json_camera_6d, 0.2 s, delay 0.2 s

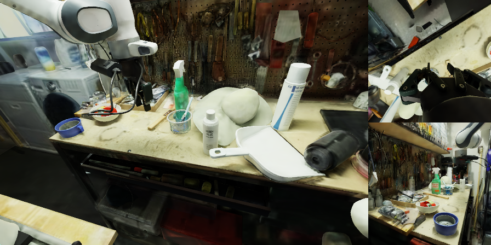R -143 -57 584, 11 83 55, -66 -35 66, 59. Camera 434, -7 -83 -55
{"arm": {"position": [-0.143, -0.057, 0.584], "rotation": [-0.742, 0.434, -0.511, -0.662, -0.348, 0.664], "gripper": 0.059}}

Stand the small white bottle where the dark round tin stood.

{"arm": {"position": [-0.076, -0.061, 0.564], "rotation": [-0.727, 0.417, -0.546, -0.684, -0.362, 0.634], "gripper": 0.068}}
